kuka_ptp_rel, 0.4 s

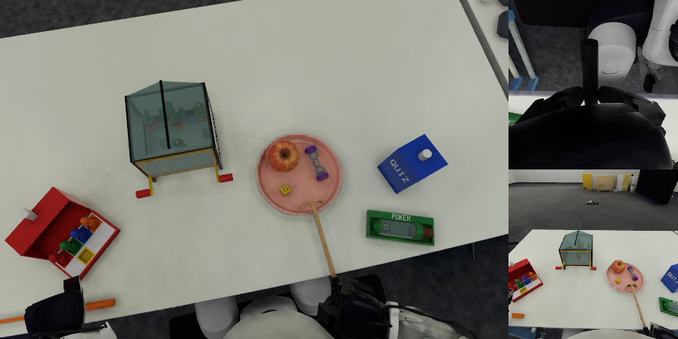R joints 58 -89 21 -38 -96 5 -43, 104 -154 31, 38 3 -93, -6 100 0, 17, tips -19 72 129, -17 92 122, -47 35 52. L joints 28 29 44 -24 64 -29 -37, 177 361 75, 2 23 -97, 100 -5 1, 34, tips 21 63 132, 18 100 130, 49 36 55. Camera 181 6 755, 30 -5 -95, -18 -98 0

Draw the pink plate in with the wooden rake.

R: PTP_REL {A1 16.95, A2 -27.32, A3 -1.12, A4 -6.54, A5 8.52, A6 28.32, A7 -2.53}
R: GRIP(0.0)
L: GRIP(40.3)
